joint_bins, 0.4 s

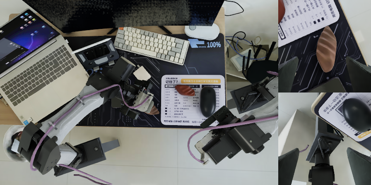R joints 110 86 72 -77 1 0, -70 -199 877, 3 -1 -100, 94 35 2, 86. L joints -57 99 69 -47 45 72, 107 60 833, -51 -52 -69, -72 70 -1, 87. Camera -4 7 1724, 17 6 -98, -32 -94 -12

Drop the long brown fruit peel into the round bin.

128 128 128 128 128 128 254 128 128 128 128 128 128 255
